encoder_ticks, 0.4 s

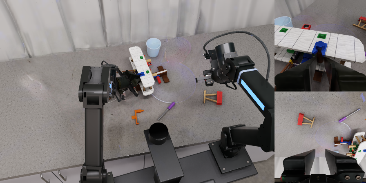R joints -5 64 45 -45 0 1, 257 -275 254, 41 -5 -91, 10 99 0, 24. L joints -18 139 70 30 46 -146, 439 -33 108, 27 -85 -44, -96 -29 -3, 15. Camera -237 174 1146, 50 -14 -85, -28 -96 0
1993,2775,2560,1530,2052,2055,24,1838,3626,2841,2386,2567,383,15

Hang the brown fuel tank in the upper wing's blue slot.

1993,2775,2560,1530,2052,2055,23,1839,3635,2841,2391,2567,390,0
